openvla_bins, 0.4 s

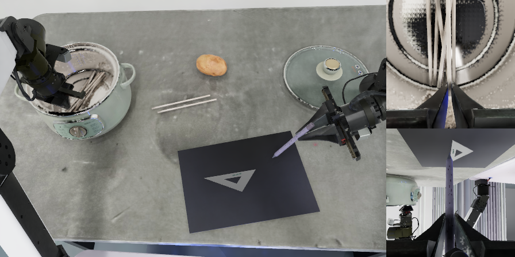R 229 14 646, -86 37 34, 16 85 -51, 9. L -318 -57 770, 9 45 89, 94 27 -23, 3. Camera 720, -7 -49 -87

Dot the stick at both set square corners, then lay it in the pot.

128 128 128 128 128 128 0 128 129 129 128 128 128 0
